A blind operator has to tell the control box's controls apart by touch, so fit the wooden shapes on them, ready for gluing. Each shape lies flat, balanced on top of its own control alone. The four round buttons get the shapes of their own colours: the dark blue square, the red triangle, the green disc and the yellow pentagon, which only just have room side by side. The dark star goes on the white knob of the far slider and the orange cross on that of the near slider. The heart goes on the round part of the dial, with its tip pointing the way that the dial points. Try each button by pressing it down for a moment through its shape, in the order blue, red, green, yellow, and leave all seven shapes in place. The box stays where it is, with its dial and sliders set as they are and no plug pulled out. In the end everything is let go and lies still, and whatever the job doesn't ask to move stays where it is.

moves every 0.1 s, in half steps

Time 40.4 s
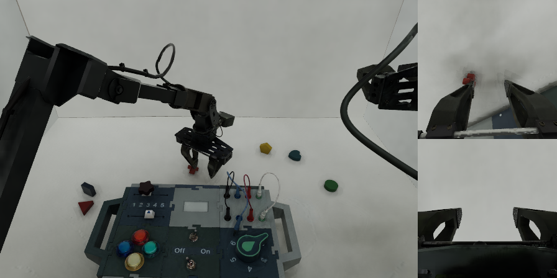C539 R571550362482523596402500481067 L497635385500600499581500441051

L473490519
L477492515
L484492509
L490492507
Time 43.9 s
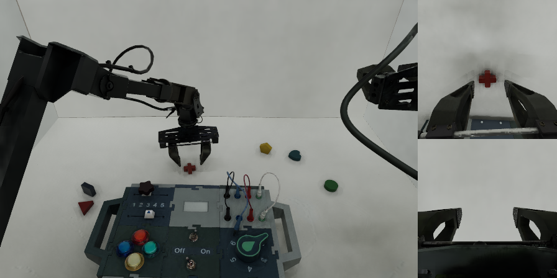C539 R571550362482523596402500481067 L488635392501600501599499514051

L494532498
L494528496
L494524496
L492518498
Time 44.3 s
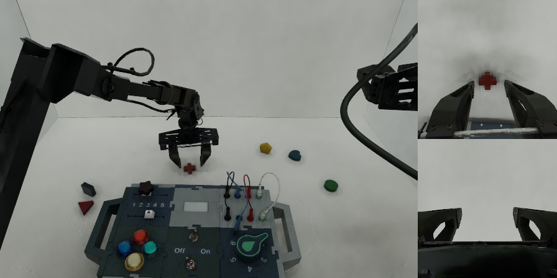C539 R571550362482523596402500481067 L488637392501600501599499514051

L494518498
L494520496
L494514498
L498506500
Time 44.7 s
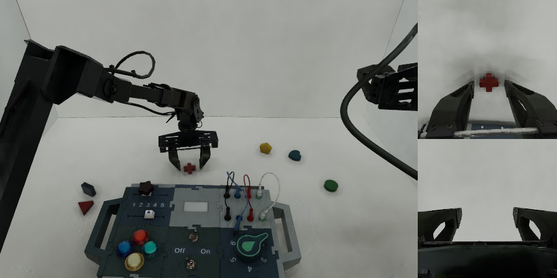C539 R571550362482523596402500481067 L488639391500600499599500515051

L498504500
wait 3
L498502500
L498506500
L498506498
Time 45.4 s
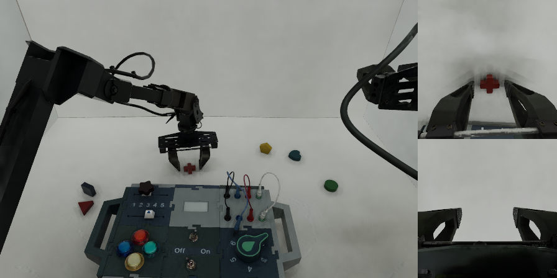C539 R571550362482523596402500481067 L487639392500600499599500515051

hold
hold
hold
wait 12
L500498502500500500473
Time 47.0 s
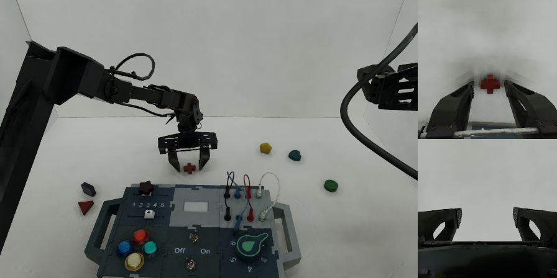C539 R571550362482523596402500481067 L487640391500600499599500515051

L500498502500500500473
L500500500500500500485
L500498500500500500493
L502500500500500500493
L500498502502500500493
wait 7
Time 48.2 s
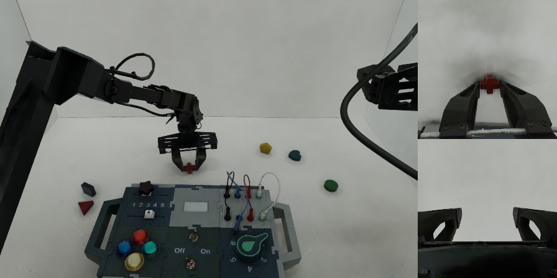C539 R571550362482523596402500481067 L487640392500600500599500515032

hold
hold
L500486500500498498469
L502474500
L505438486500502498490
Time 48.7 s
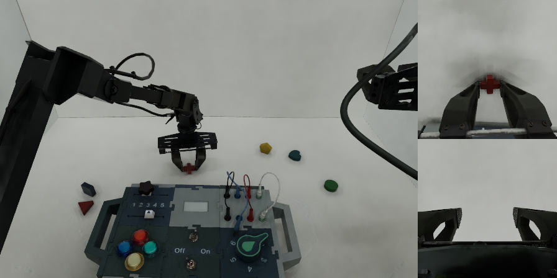C539 R571550362482523596402500481067 L487640391500600499599501515032

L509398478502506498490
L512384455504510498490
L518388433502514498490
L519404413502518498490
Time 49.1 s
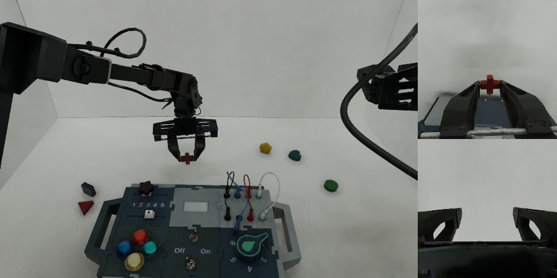C539 R571550362482523596402500481067 L487622382499600499599501511032

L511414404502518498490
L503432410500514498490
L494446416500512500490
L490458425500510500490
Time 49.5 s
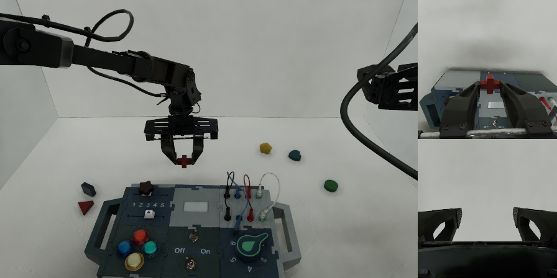C539 R571550362482523596402500481067 L487611367499600499600501504032

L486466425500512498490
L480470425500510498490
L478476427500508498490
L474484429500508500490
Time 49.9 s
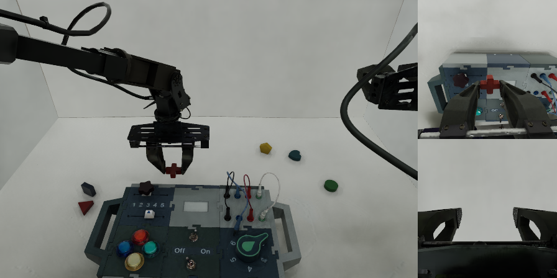C539 R571550362482523596402500481067 L482606355500600499600500500032

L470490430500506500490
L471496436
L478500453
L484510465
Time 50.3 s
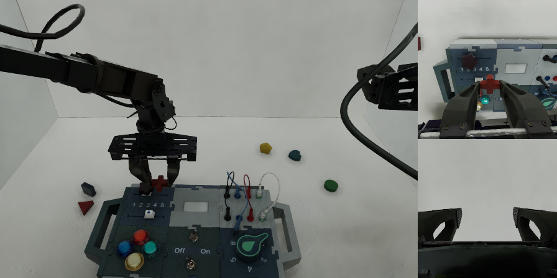C539 R571550362482523596402500481067 L477605345500600500600500499032

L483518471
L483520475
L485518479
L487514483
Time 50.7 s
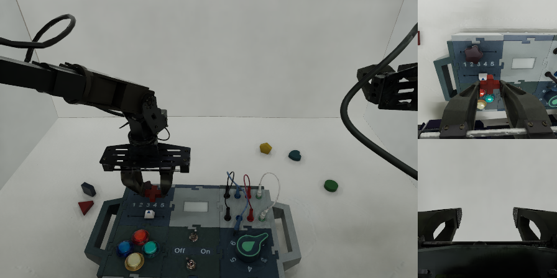C539 R571550362482523596402500481067 L475608341500600500600500498032

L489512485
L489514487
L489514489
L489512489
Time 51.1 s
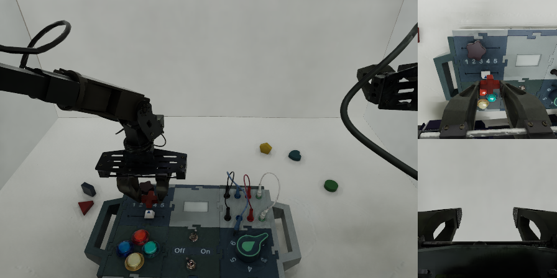C539 R571550362482523596402500481067 L473609339500600500600500498032

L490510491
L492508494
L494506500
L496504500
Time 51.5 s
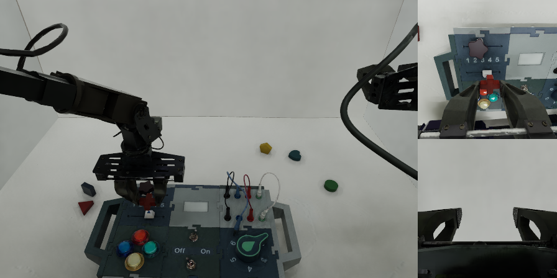C539 R571550362482523596402500481067 L472610338500600500600500498032

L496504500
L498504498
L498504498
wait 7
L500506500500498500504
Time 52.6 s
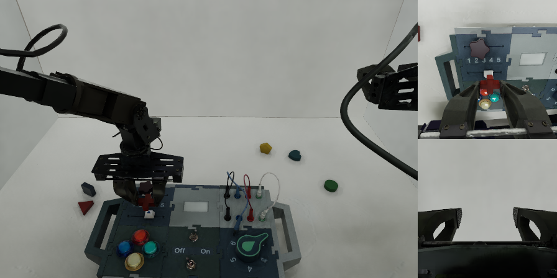C539 R571550362482523596402500481067 L472610338499600500600500498032

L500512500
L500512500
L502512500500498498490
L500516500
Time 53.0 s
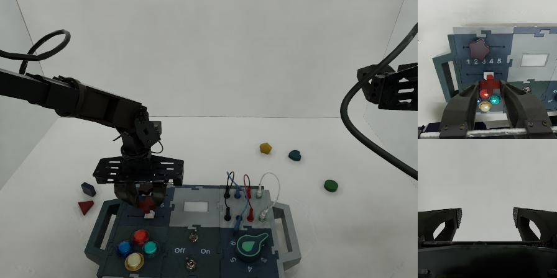C539 R571550362482523596402500481067 L472612338500600499600500498032

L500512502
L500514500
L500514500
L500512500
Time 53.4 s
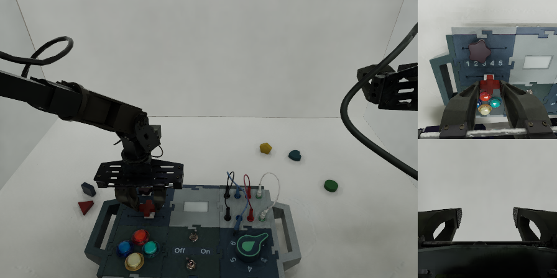C539 R571550362482523596402500481067 L472614338500600499600500499032

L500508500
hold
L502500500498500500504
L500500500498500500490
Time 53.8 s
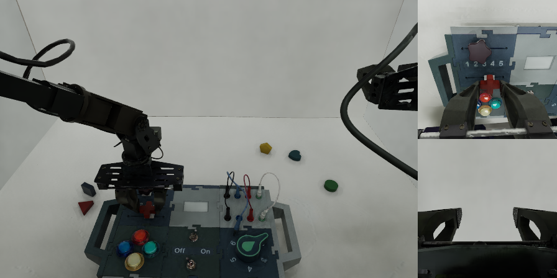C539 R571550362482523596402500481067 L472615338500600499600500499032

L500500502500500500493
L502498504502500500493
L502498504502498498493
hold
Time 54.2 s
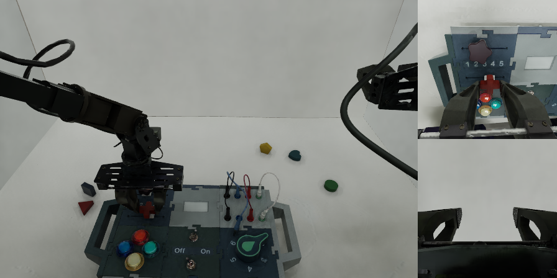C539 R571550362482523596402500481067 L472615338500600499600500499032

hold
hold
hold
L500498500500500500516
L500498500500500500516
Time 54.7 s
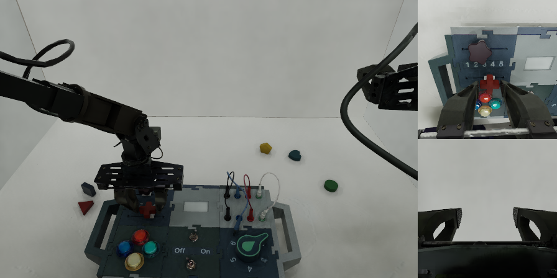C539 R571550362482523596402500481067 L472615338500600499600500499036

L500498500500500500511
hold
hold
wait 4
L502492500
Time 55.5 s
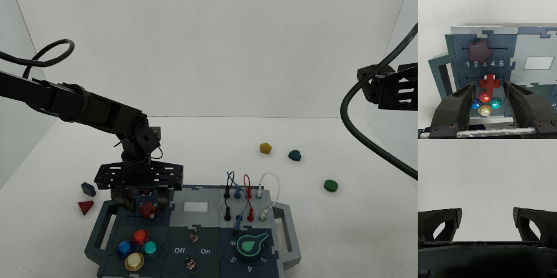C539 R571550362482523596402500481067 L471615338500600499600500499047

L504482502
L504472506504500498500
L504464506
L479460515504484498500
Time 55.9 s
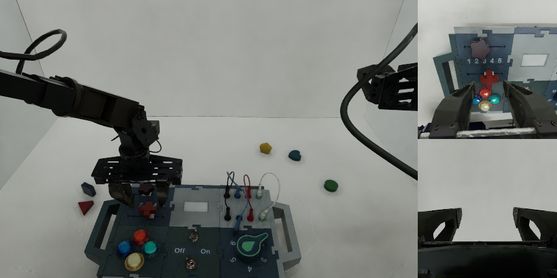C539 R571550362482523596402500481067 L471611338501600500600499500047

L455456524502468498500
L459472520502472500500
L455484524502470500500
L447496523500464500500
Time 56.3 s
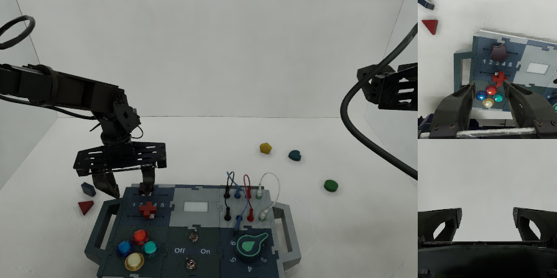C539 R571550362482523596402500481067 L463606341501600500598499518047

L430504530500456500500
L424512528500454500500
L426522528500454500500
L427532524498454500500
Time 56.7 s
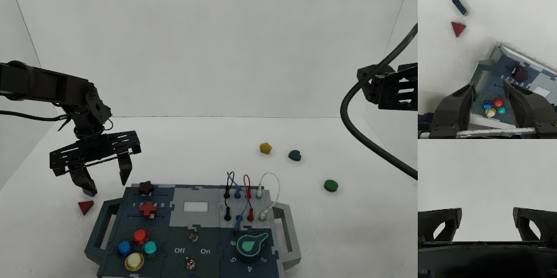C539 R571550362482523596402500481067 L450608347501600502590499544047

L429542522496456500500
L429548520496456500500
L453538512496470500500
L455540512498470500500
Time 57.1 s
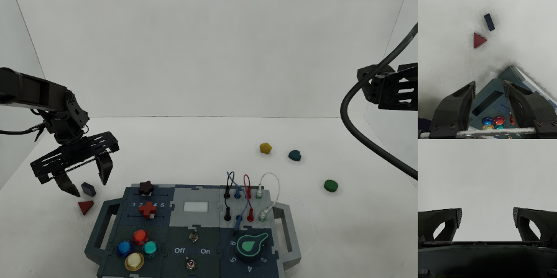C539 R571550362482523596402500481067 L439614350500600501577499564047

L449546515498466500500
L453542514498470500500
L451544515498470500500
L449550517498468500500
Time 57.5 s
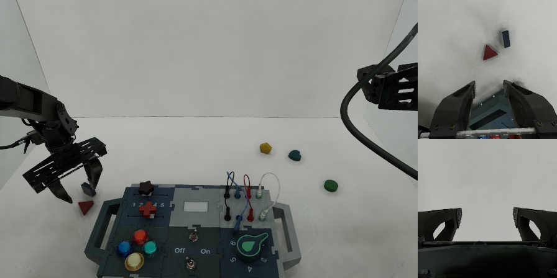C539 R571550362482523596402500481067 L432620352500600500566500576047

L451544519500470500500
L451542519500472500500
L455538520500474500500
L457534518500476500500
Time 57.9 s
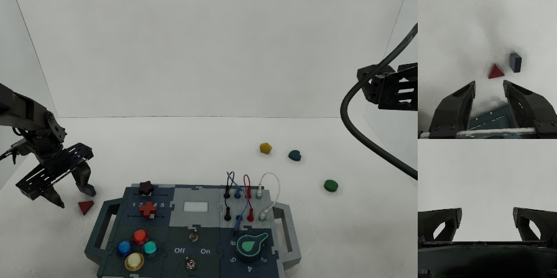C539 R571550362482523596402500481067 L423628355500600500550500587047

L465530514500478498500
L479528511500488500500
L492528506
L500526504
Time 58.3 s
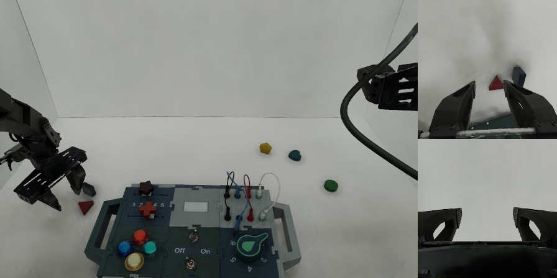C539 R571550362482523596402500481067 L419632356500600500543500590047

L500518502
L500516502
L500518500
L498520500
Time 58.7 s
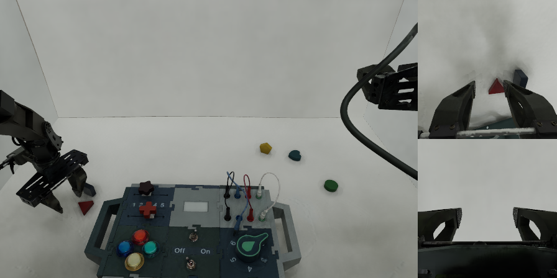C539 R571550362482523596402500481067 L419634357500600500543500590047

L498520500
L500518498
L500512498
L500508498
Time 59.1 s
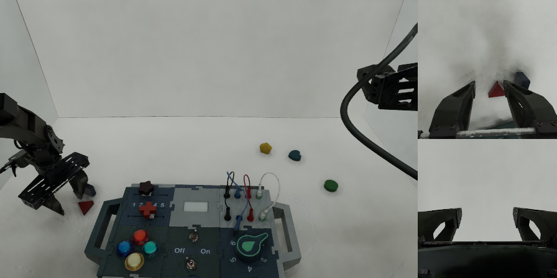C539 R571550362482523596402500481067 L419636357500600500543500590047

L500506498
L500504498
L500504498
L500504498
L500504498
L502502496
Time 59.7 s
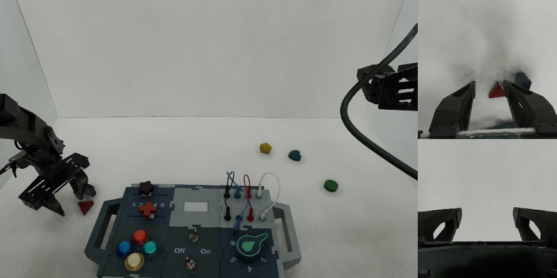C539 R571550362482523596402500481067 L419637357500600500543500590047

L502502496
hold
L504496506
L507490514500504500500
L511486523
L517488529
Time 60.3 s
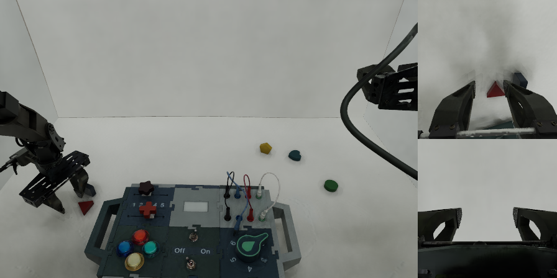C539 R571550362482523596402500481067 L420636358500600500543500590047

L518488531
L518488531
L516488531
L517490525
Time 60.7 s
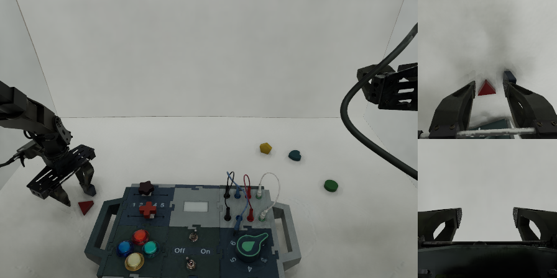C539 R571550362482523596402500481067 L422635362500600500544500590047

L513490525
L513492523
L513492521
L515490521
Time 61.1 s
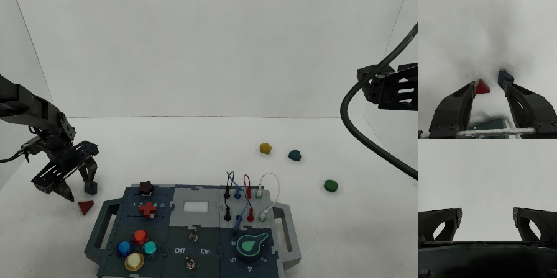C539 R571550362482523596402500481067 L423634365500600499544500590047

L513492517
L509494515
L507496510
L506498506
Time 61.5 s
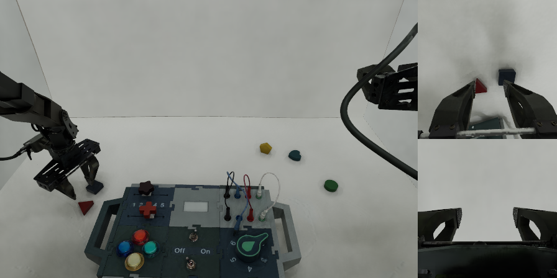C539 R571550362482523596402500481067 L423634366500600499544500590047

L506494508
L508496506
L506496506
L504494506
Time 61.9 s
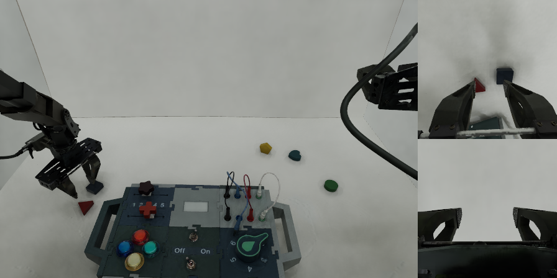C539 R571550362482523596402500481067 L424633367500600500544500590047

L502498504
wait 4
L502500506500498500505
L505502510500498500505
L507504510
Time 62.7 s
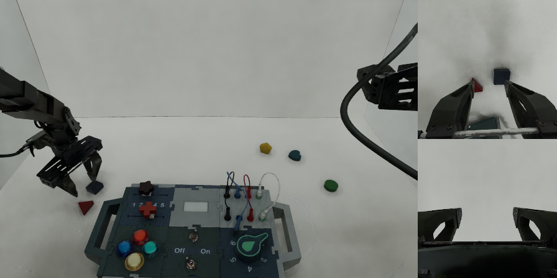C539 R571550362482523596402500481067 L424633368500600500544500590051

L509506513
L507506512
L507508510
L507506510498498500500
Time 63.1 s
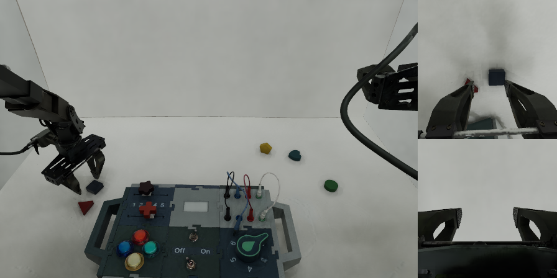C539 R571550362482523596402500481067 L426633371500600500543500590051

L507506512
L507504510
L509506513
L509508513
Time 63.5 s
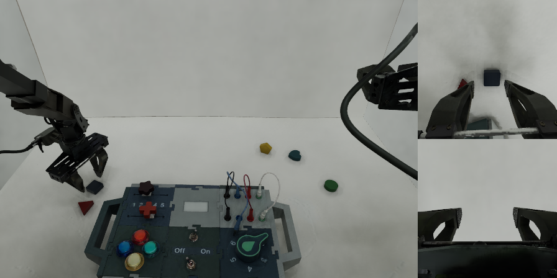C539 R571550362482523596402500481067 L427634373500600500543500590051

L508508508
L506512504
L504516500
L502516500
